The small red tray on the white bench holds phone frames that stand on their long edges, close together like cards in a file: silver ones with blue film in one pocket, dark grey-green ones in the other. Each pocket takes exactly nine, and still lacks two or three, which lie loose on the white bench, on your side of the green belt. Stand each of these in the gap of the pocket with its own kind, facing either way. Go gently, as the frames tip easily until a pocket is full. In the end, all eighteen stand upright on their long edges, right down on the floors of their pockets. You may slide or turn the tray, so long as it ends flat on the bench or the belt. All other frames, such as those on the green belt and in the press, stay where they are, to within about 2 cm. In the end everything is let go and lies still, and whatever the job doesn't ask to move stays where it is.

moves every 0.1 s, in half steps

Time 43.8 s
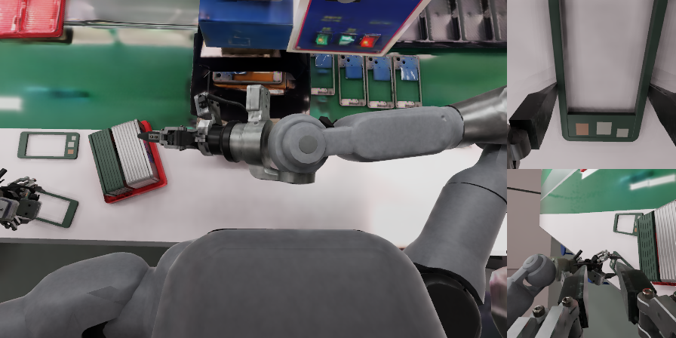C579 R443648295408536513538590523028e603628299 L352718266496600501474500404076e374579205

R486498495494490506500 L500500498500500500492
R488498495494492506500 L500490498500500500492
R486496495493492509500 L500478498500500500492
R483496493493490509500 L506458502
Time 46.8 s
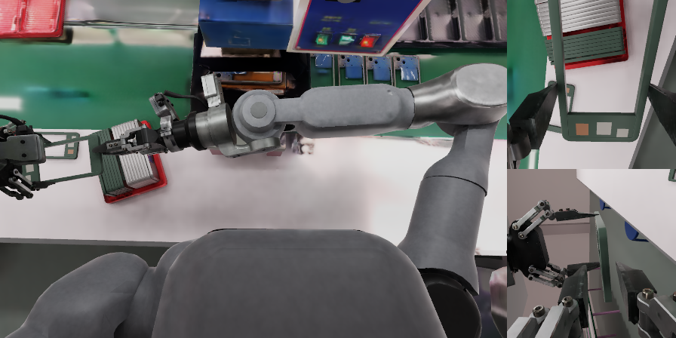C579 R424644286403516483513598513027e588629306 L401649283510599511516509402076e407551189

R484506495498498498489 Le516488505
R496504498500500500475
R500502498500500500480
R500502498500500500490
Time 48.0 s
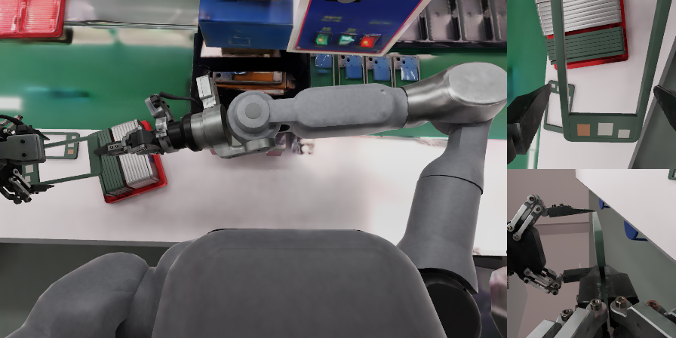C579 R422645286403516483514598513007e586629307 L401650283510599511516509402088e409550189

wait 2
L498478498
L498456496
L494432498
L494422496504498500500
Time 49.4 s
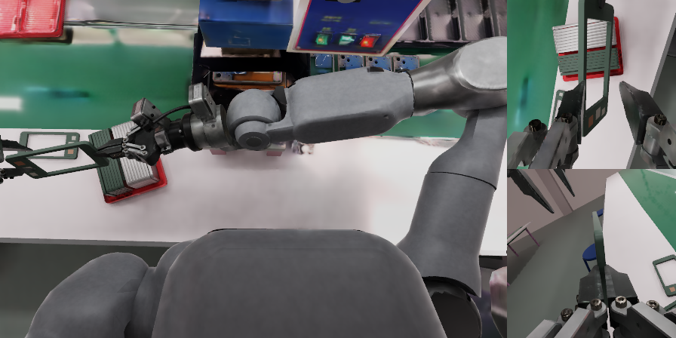C579 R422645286403514482486527595007e584612309 L405629280521596518519514403030e420548183

R502504502583486514494 L512480499505498492500
R502506502569488511494 L512480499505500492500e514498495
R500504502543494507494 L508484499504500494500e516494499
R500504504516498503494 L504490498502498496500
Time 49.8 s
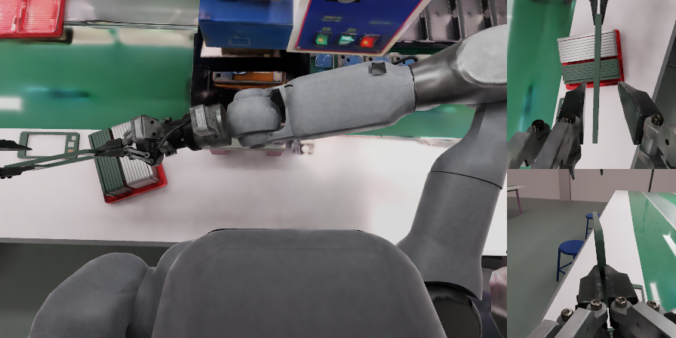C579 R422646286403515481479484597007e582605309 L407625280526594520520515403029e422548181

Re504508500 L502496500
L500496500
hold
hold
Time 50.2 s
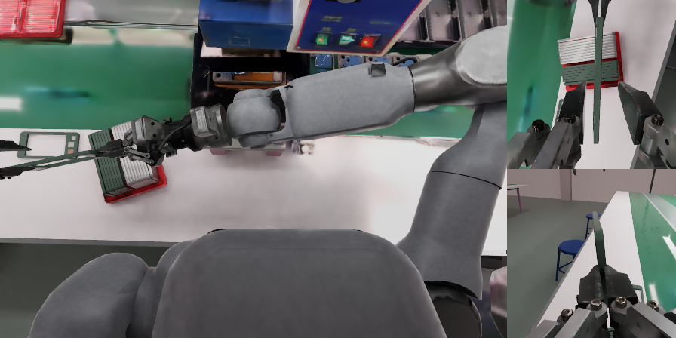C579 R422646286403515481479483596007e582606309 L408625280527594521520516403029e422548181

hold
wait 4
L498514502
L496528504
L494554504
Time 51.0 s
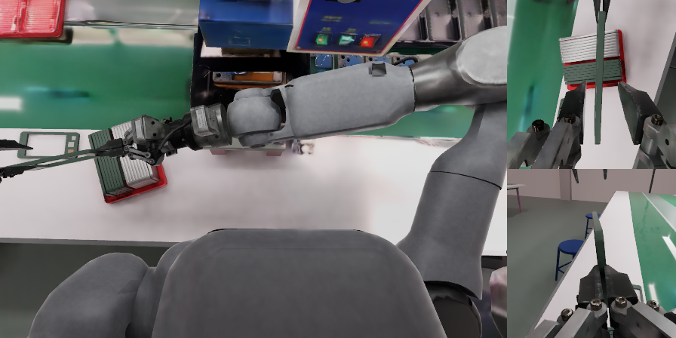C579 R422646286403515481479483596007e582606309 L406628281526594522521517404029e421548182

L490572507500502498500
L496564504498504496489
L500546502498502496489e490490523
L500522500498500498474e503490514
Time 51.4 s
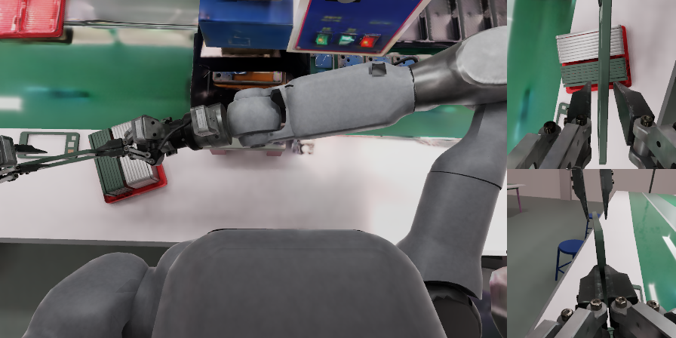C579 R422646286403515481479483596007e582606309 L405639282528593522519516403016e417548185

L500510496498500500480
L500504498500500500489
L500504498500500500495
L500502498500500500495
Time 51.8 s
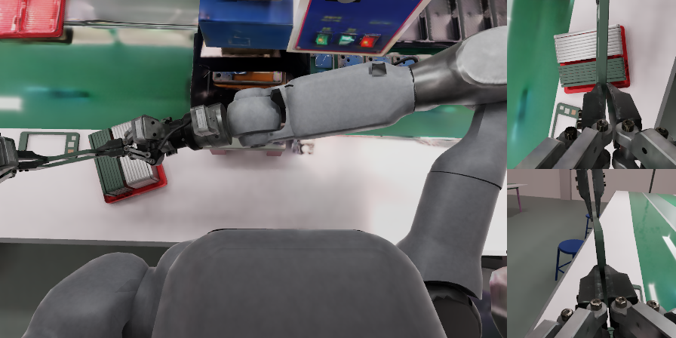C579 R422646286403515481479483596007e582606309 L405639282528594521520516403006e417548185

L500502500498500500495
R500500500500500500524
R500498500500500500524
R500498500500500500519
R500500500500500500506
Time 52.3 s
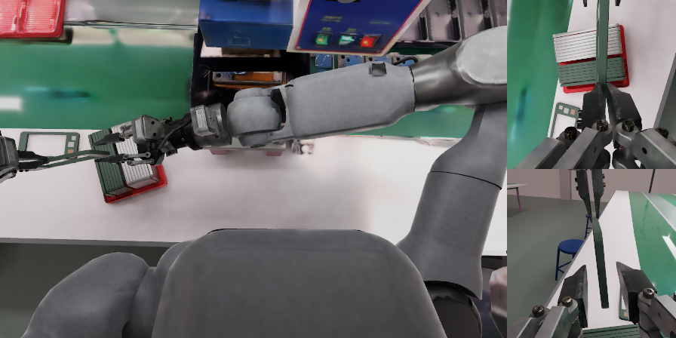C579 R422646286403515481479483596029e583606309 L405640282528594521519516403006e417548185

hold
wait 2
R522496502
R543492507
R553492512 L500502500500498500495
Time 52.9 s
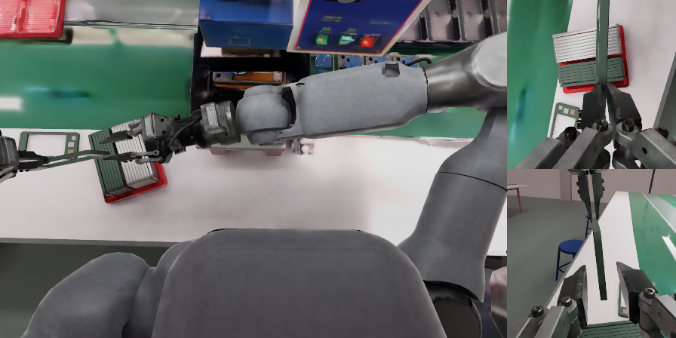C579 R428645287403515481479483596029e587605307 L405640282528594521520515403006e417547186

R555494510 L500504502500494500495e519488507
R534498505 L498514506498480500495e527480512
R512502501 L496526506494468500495
R502504498 L496536506492456499495
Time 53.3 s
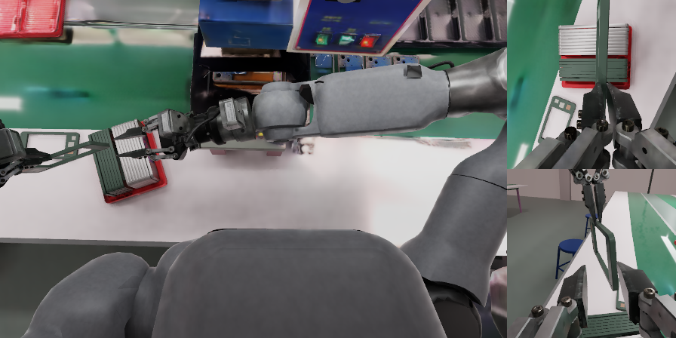C579 R433644288403515481479483596029e594604304 L404643285524594524537514408006e421544188

L497542510492446499495
R500504500500500498540 L497546508490444499495e509488517
R500502500500500500540 L497546508490446499495e497494516
R500502500500500500540e502510500 L501544514492446499495
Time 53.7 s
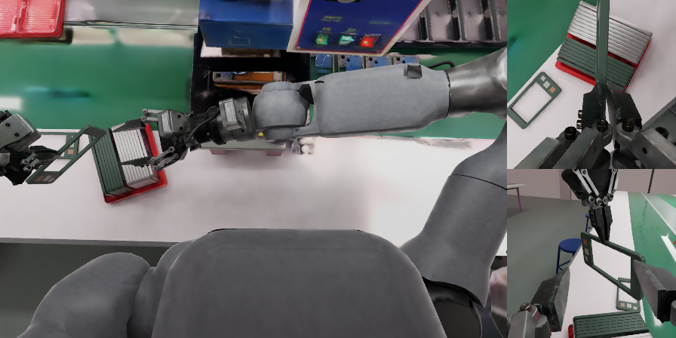C579 R433644288403515481479483596065e594604304 L403651288515595527572509432006e423541193

R500502500500500500529 L499544510492446499495
R500498500500500500517 L497546508490446499495e493488535
R500498500500500500508 L495546510490444499495e493486545
L497544512492446497495
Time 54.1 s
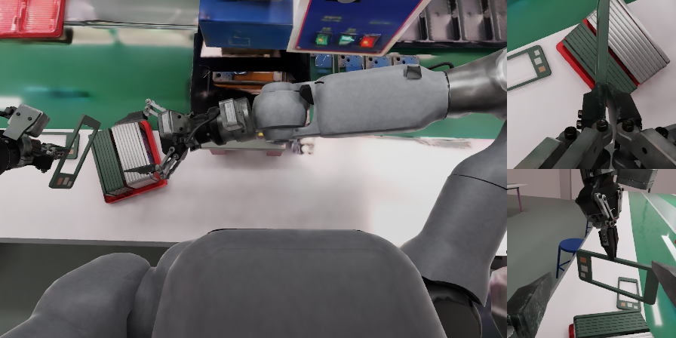C579 R433644288403515481479483596088e594605304 L402660292505596527595504468006e424538202

L495546508492446497495
L493546511492446499495e527472590
L495546508490446499495e534472604
L490544507490450499495
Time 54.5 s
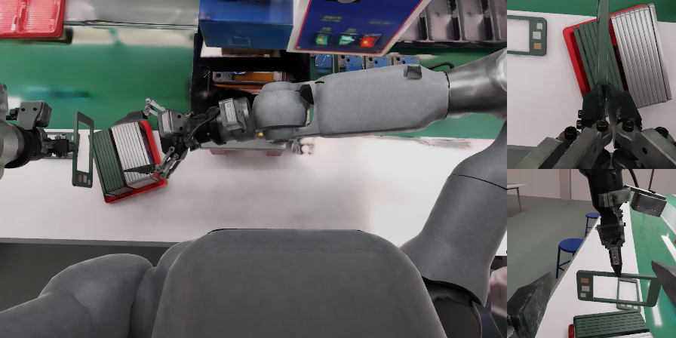C579 R433644288403515481479483596088e594605304 L400669295498597522600500510006e427533219

L490542507490454497495
L491530509494464498495
L490520507496476500495
L494510502496488500495
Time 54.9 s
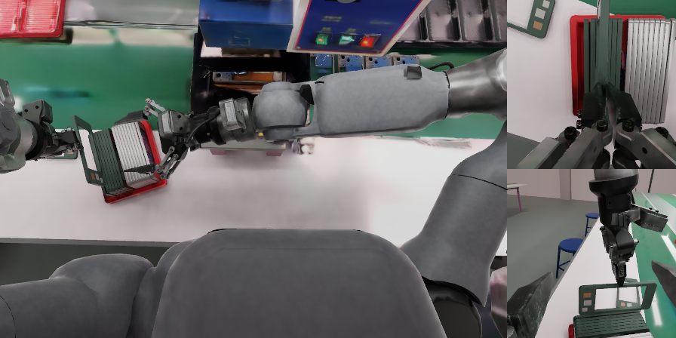C579 R433644288403515481479483596088e594605304 L399674297495598517594499533006e429532231

L494502500e484504495
Le483504485
hold
hold
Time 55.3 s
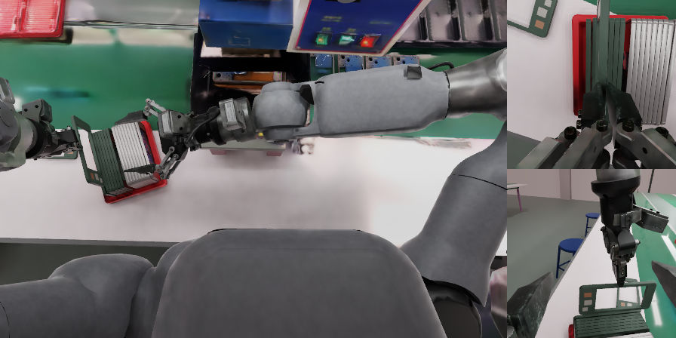C579 R433644288403515481479483596088e594605304 L399675297495598517594499534006e427533231

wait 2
L494502496
L489506491
L483512481
L478516476
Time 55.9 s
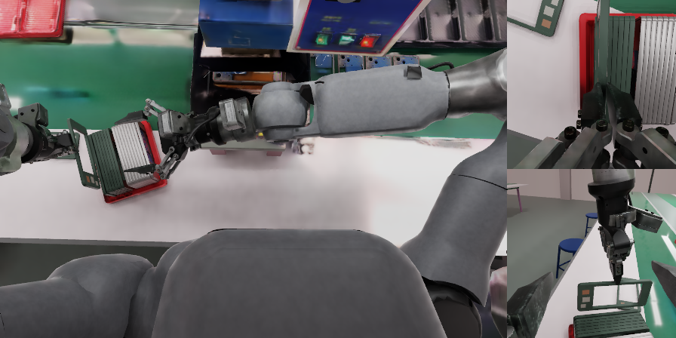C579 R433644288403515481479483596088e594605304 L396676295494598517594500533006e425533231

L484526479
L493532488
L499546490
L502556494500500498495
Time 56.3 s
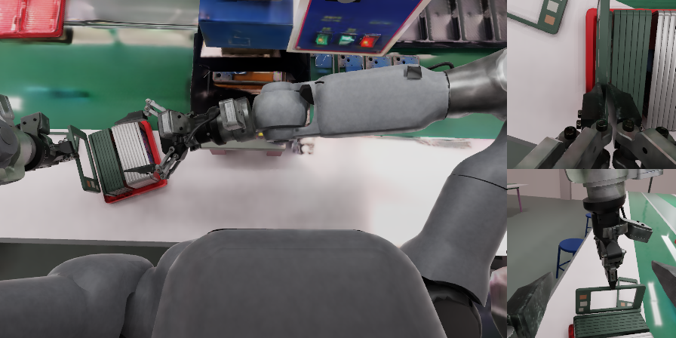C579 R433644288403515481479483596088e594605304 L394683293494598518594500533006e419536233

L503560492500500496495
L501558492502500494495
L502548494502500494495e445528514
L500540494e452526508
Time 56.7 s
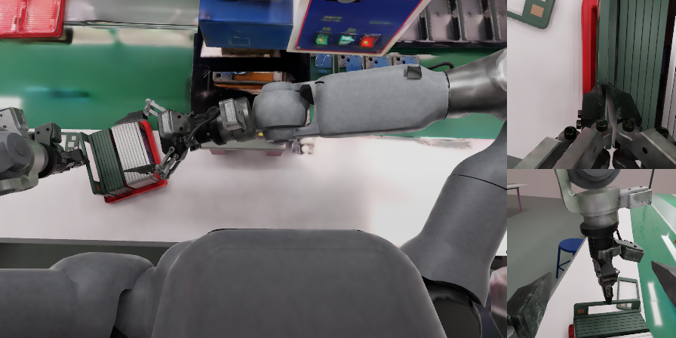C579 R433644288403515481479483596088e594605304 L394694292498598519594496533006e409540238

L500526500
L502518500
L502510502
L504506500
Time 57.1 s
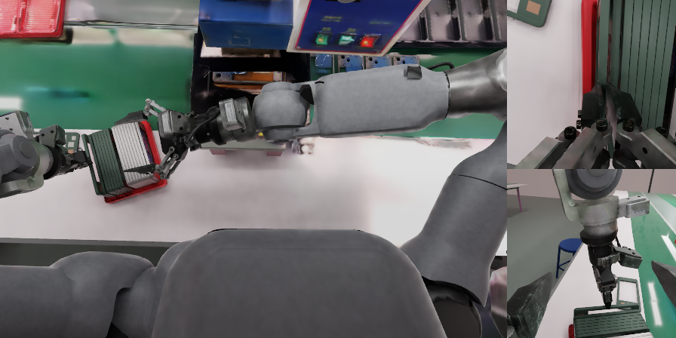C579 R433644288403515481479483596088e594605304 L394697292498598519594496533006e405543239

L504504502
L506504502e485508491
L504502500500500498514e487506491
L506500500500500498507
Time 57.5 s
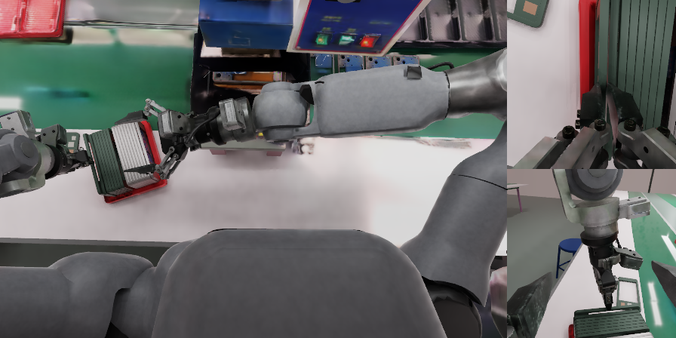C579 R433644288403515481479483596088e594605304 L395697293498598519594496533010e404543238

L500500498500500498505
L500500498
hold
hold
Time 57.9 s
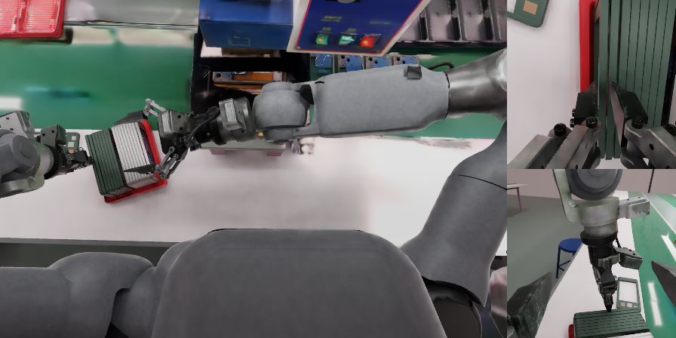C579 R433644288403515481479483596088e594605304 L394697292499598519594495533013e404543238

L502498500
L500496500500500502500
L500480502498500504500
L502462502496502506500
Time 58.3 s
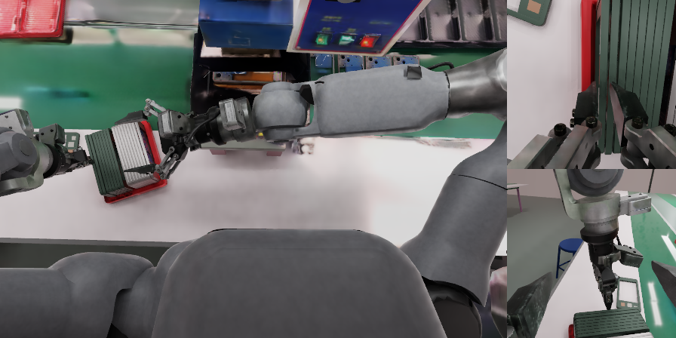C579 R433644288403515481479483596088e594605304 L394694292497598517594497533013e406542238

L490468507496514506540
L480480505496524504540e501498484
L463488509496536502540e483508489
L451492512496548500540
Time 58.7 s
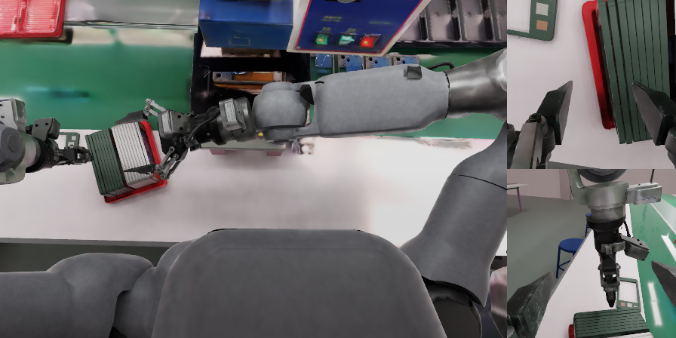C579 R433644288403515481479483596088e594605304 L390691293498599514600501510059e407542236

L441496514494550502535
L439498517494552502523e482514521
L441502516494554502509e482516527
L439504515496554502500
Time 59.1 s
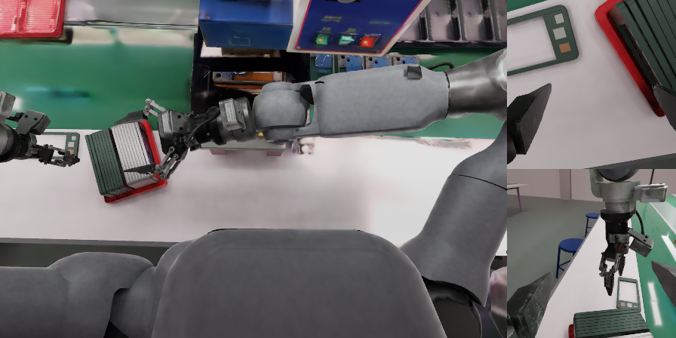C579 R433644288403515481479483596088e594605304 L379691296502599510595502468088e401545239

L443506516496554500500
L441508516496554502500
L443512520496554502500
L445514522496554502500
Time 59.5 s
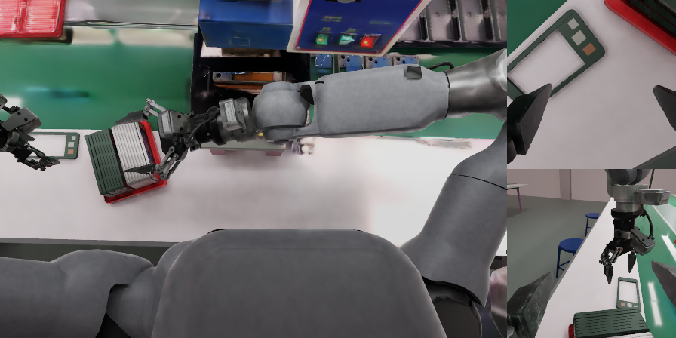C579 R433644288403515481479483596088e594605304 L368693299504600505573501432088e396550244

L443516522498556502500
L445518522498556502500e463538519
L447522522498556504500e463540517
L450524528498556502500
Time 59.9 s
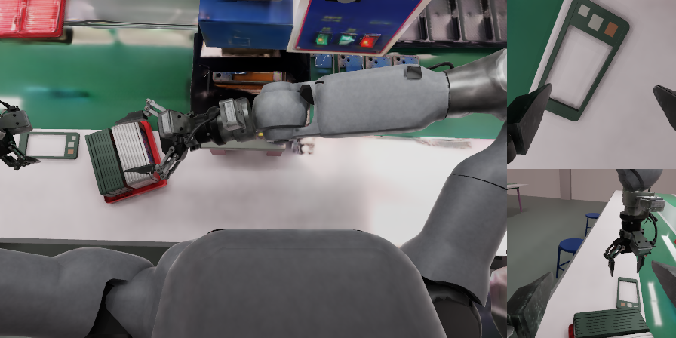C579 R433644288403515481479483596088e594605304 L358698303504600502538500407088e389558249

L452526526498552502500
L450526526498552504500
L461522521500540504500
L471518516500528504500
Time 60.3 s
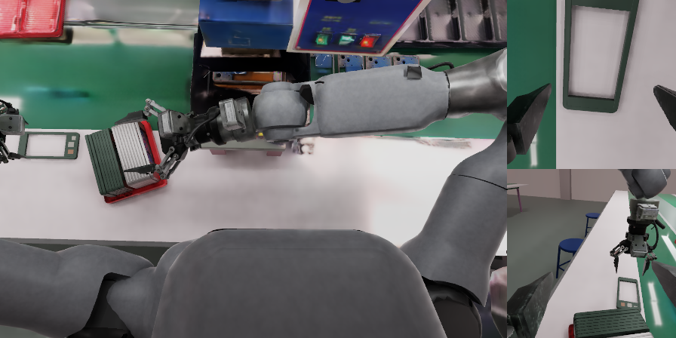C579 R433644288403515481479483596088e594605304 L349702307502600500505500400088e385564254

L486510507500516502500
L496504504500506500500e487512491
Le489508489
L500498504
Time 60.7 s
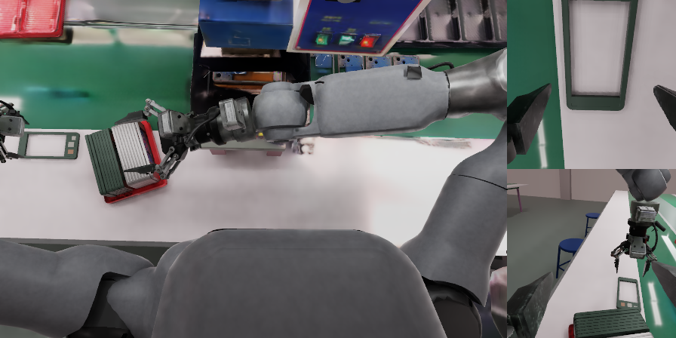C579 R433644288403515481479483596088e594605304 L348704307502600500500500400088e383566253

L498498502
hold
hold
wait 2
R506500500502500502460 L500514500
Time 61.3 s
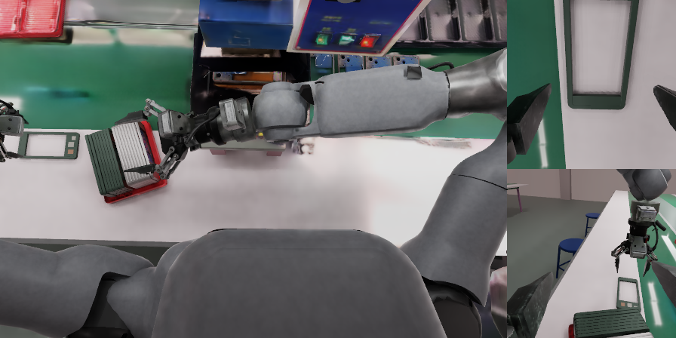C579 R434644288403515481479483596083e594605304 L348704308501600500500500400088e383567254

R512498499502500504460 L500526500
R528500500505500508460 L504550500
R540502499509498511469 L504564500500502500500
R548508498513498511481 L504556498
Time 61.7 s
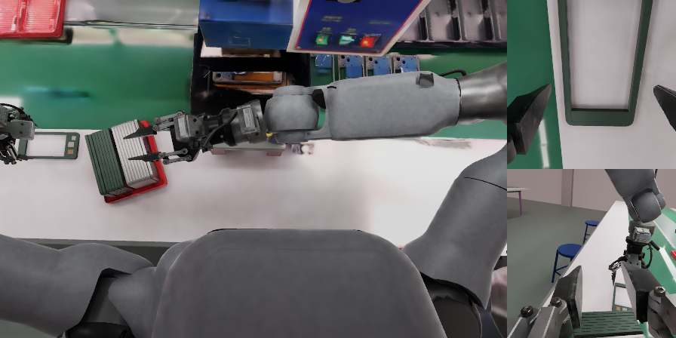C579 R440643288402509481479475594034e600607301 L348714308501600500499500400088e380572256

R552510496517498513491 L502542498e480532501
R548510494519498513500 L500524502e486522497
R540514497519498511500 L504514500
R534512495521496508500 L500504502500500500480
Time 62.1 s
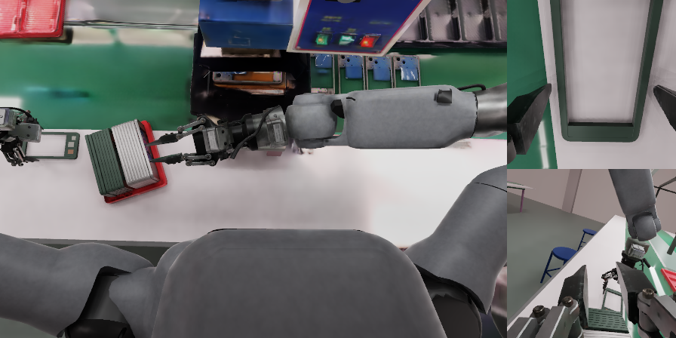C579 R449645286402504479479458588028e608610296 L348718308501600500499500400086e378576256

R530514494521498508500 L500502500500500500480
R526512494521498508500 L500502498500500500485
R523514490521496506500 L500502498500500498492
R521514492523496506500 L500492498500500498492
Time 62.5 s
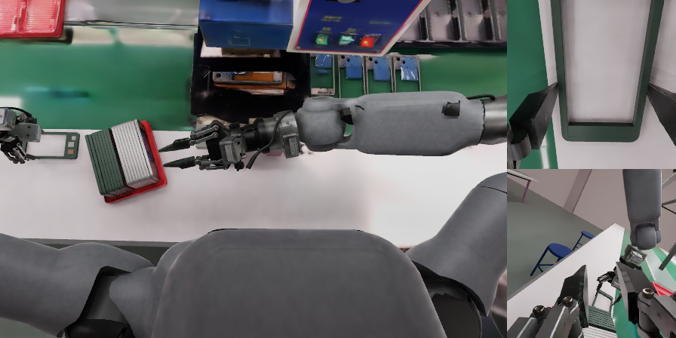C579 R454648284403503476479442579028e612612293 L348718308501600500499500400076e378575256

R519514491523496506500e517524487 L500480498500500500492
R515514491520496505500e515526487 L508458499500498498490
R513510491521496506500 L514442501498498494490
R511508491523494506500 L532432500495492486490
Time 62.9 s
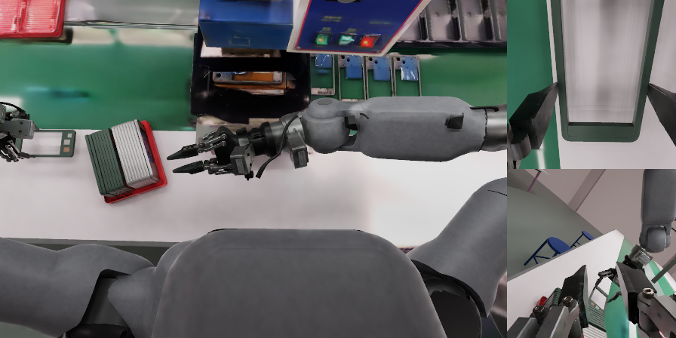C579 R457651282404504473478429566028e615616291 L351709307505600498501498400076e380571253

R510512493522494504500 L548428498495486480490
R508510495522496504500 L567418489492486479490e507472459
R508512493522496504500 L583412480488486479490e511468455
R507512489524494504500 L598414475489488481490
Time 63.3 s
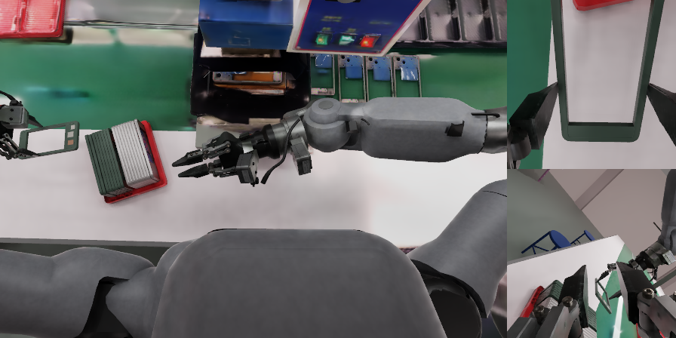C579 R459654280405507469478417551028e616617290 L366692304521597492512489401076e383564247

R507510489522494504500 L602420464487490485490
R505510492520494505500 L607430452485492489490
R503510492520494505500 L606436444485494491490e539452457
R502508494516496503500 L610442438485496493490e543452453
